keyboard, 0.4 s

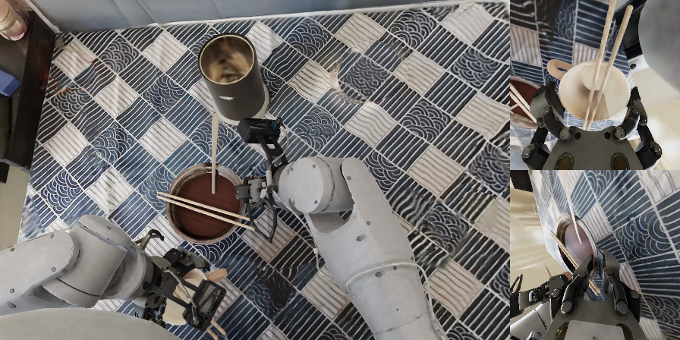R -133 796 204, -65 74 17, 76 62 18, 9. L -233 786 24, 24 96 -14, -48 -1 -88, 116. Camera 867, -13 95 29, 99 14 0

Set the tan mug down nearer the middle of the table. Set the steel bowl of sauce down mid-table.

R> a35 f19 w17 q3 x9 L> d21 f21 w16 e7 x32
